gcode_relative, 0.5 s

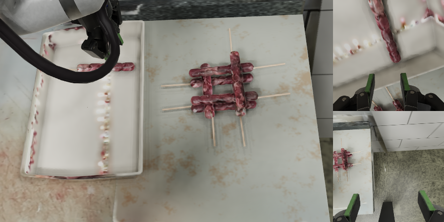R 350 -315 551, 48 1 -88, 0 -100 -1, 91. L 575 255 108, 0 -8 -100, 95 -31 2, 45. Camera -8 5 856, 48 14 -86, 6 -99 -12

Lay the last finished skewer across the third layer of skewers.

T1 G91 G1 X0.0 Y0.0 Z0.0 A0.0 B0.0 C0.0 S90.7
T2 G91 G1 X9.1 Y34.0 Z-24.3 A-0.4 B0.0 C8.6 S44.4
